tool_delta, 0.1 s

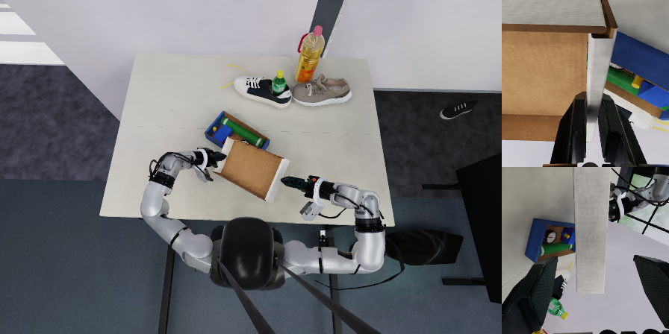R 128 715 198, -75 57 34, -62 -79 -5, 68. L -88 870 342, 71 62 32, -68 52 52, 9. Camera 1000, 2 95 33, 100 -2 0

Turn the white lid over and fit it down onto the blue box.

R500500500500500500501 L498500499500500501491
